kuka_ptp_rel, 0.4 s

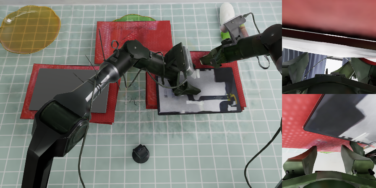R joints -4 113 -88 43 59 -61, 460 -198 142, 33 56 -76, -65 72 24, 54. L joints -34 130 -109 -64 57 80, 379 -142 141, -5 -85 -52, 99 4 -15, 89. Camera -8 1 813, 45 2 -89, 1 -100 -2

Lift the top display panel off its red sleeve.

R: PTP_REL {A1 0.22, A2 -0.54, A3 -1.24, A4 -1.22, A5 1.03, A6 1.93}
R: GRIP(53.9)
L: PTP_REL {A1 0.89, A2 0.10, A3 -7.15, A4 3.84, A5 2.79, A6 -10.36}
L: GRIP(89.8)
